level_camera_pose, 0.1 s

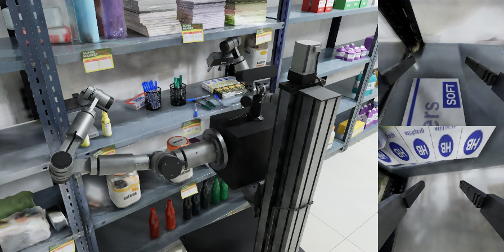R 146 539 1631, -28 69 67, -92 0 -39, 64. L -503 570 1154, -48 57 66, 81 0 59, 92. Base. Camera 638, 0 49 87, 100 0 0
R536635658472569567408500461064 L374643538452557566581500559092 B500500500

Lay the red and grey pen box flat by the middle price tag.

R536635658472569566408500461064 L374643539451557566581500559092
